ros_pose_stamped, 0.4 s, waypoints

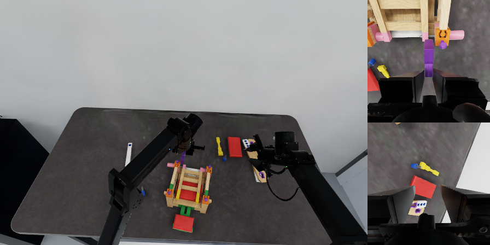R 382 -218 199, 52 43 -74, 64 37 67, 40. L 404 46 162, 26 -4 -96, 15 99 0, 12. Camera -55 41 886, 66 1 -75, 4 -100 2
right_pose: {position: {x: 0.3818, y: -0.2183, z: 0.1988}, orientation: {x: 0.448, y: 0.818, z: 0.335, w: 0.133}}
right_gripper: {position: 0.0400}
left_pose: {position: {x: 0.4038, y: 0.0456, z: 0.1619}, orientation: {x: 0.075, y: 0.988, z: -0.012, w: 0.133}}
left_gripper: {position: 0.0118}

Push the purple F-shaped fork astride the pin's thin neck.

right_pose: {position: {x: 0.3818, y: -0.2183, z: 0.1987}, orientation: {x: 0.448, y: 0.818, z: 0.335, w: 0.134}}
right_gripper: {position: 0.0412}
left_pose: {position: {x: 0.4069, y: 0.0480, z: 0.1539}, orientation: {x: 0.066, y: 0.989, z: -0.009, w: 0.132}}
left_gripper: {position: 0.0000}
